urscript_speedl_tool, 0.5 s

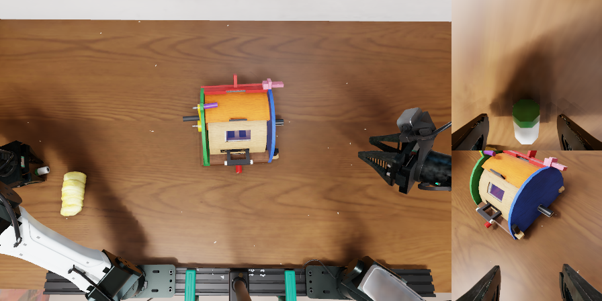R 279 554 190, -69 52 50, 67 20 71, 41. L -491 767 205, 25 97 7, -26 0 97, 49. Camera 786, 0 95 32, 100 0 0

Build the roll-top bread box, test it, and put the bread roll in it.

speedl(in_tool([0.000, 0.001, 0.000, 0.00, 0.00, 0.00]), a=5) # right
rq_move(139) # right
speedl(in_tool([0.002, -0.001, 0.000, 0.02, 0.00, 0.00]), a=5) # left
rq_move(238) # left
